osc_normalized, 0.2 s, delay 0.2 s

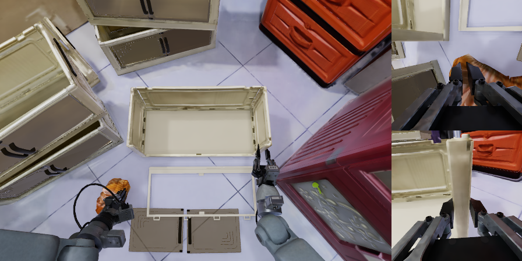R 527 -263 150, 96 5 -26, 6 -100 0, 25. L 321 230 129, 61 -5 -79, -79 -16 -59, 9. Camera 323 -36 1016, 27 3 -96, 9 -100 0

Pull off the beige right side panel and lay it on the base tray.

[0.000, 0.000, 0.000, 0.000, 0.000, 0.000, 1.00, -0.008, 0.008, -0.172, 0.005, 0.003, -0.003, 1.00]
